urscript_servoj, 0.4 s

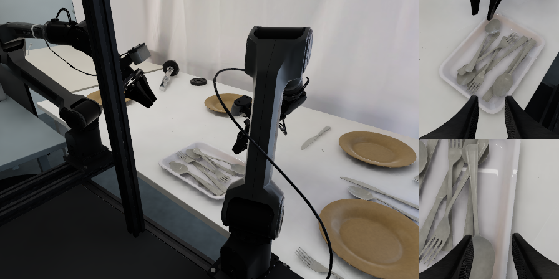R joints 19 110 -62 43 56 -106, 277 -68 78, -13 54 -83, 99 16 -5, 37. L joints -67 36 -33 7 47 -13, 114 127 219, 39 -56 -74, -82 -57 0, 25. Camera -320 -487 510, 65 58 -49, 67 -74 0
servoj([0.3348, 1.9238, -1.0793, 0.7522, 0.9844, -1.8501]) # right
rq_move(161) # right
servoj([-1.1647, 0.6288, -0.5711, 0.1161, 0.8174, -0.2344]) # left
rq_move(191) # left

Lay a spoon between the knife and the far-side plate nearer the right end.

servoj([0.3469, 1.9084, -1.0455, 0.7656, 1.0134, -1.8756]) # right
rq_move(159) # right
rq_move(192) # left
